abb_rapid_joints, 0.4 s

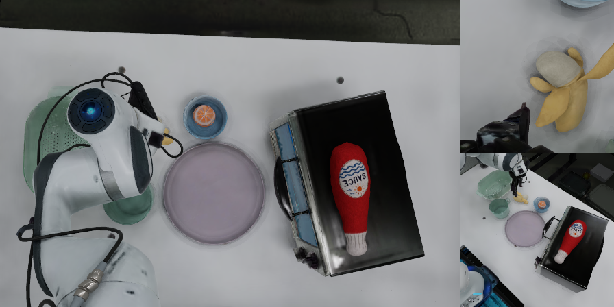R joints 28 30 -7 -111 8 141 80, 587 224 90, 0 0 -100, -90 -43 0, 84. Camera 499 32 1044, 5 -3 -100, 2 -100 4
MoveAbsJ [27.6,29.9,-7.2,-111.1,7.9,141.5,80.4], vmax, fine, tool0;
g_MoveTo 83.6;

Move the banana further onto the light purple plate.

MoveAbsJ [26.8,33.5,-6.7,-110.4,8.9,144.4,80.9], vmax, fine, tool0;
g_MoveTo 83.4;
